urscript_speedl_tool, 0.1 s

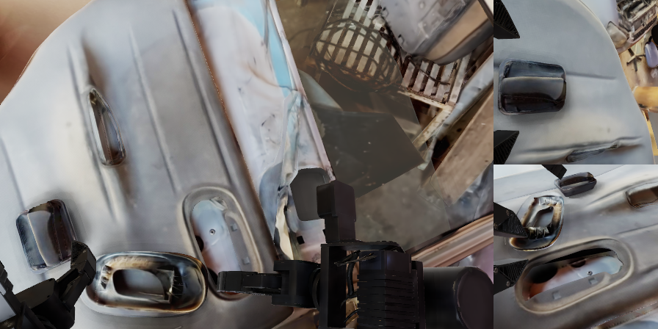R -23 663 64, -70 71 8, 71 70 -3, 27. L -310 671 101, -32 70 63, 89 0 45, 103. Camera 889, 0 94 35, 100 0 0

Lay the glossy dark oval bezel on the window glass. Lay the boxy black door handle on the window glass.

speedl(in_tool([-0.034, -0.017, 0.013, 0.04, -0.15, 0.05]), a=5) # right
rq_move(191) # right
speedl(in_tool([-0.006, -0.006, 0.005, 0.01, -0.01, 0.03]), a=5) # left
rq_move(0) # left
